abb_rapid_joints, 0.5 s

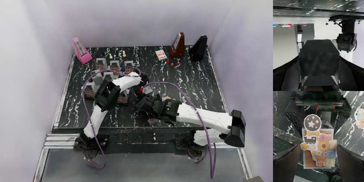R joints 69 74 62 -49 26 34, 155 -56 162, 56 24 -79, 46 -89 6, 72. L joints -42 134 105 -85 48 -57, 172 -49 99, -71 -37 -60, 45 -89 3, 62. Camera -157 -3 956, 48 3 -88, 0 -100 -3
T_ROB_R: MoveAbsJ [69.4,74.2,62.1,-49.1,25.6,34.1], vmax, fine, tool0;
T_ROB_R: g_MoveTo 71.8;
T_ROB_L: MoveAbsJ [-42.0,134.3,105.0,-84.7,48.5,-56.7], vmax, fine, tool0;
T_ROB_L: g_MoveTo 62.0;

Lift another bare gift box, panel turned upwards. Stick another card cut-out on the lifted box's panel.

T_ROB_R: MoveAbsJ [69.3,74.7,62.5,-49.1,25.6,34.1], vmax, fine, tool0;
T_ROB_R: g_MoveTo 69.9;
T_ROB_L: g_MoveTo 58.1;
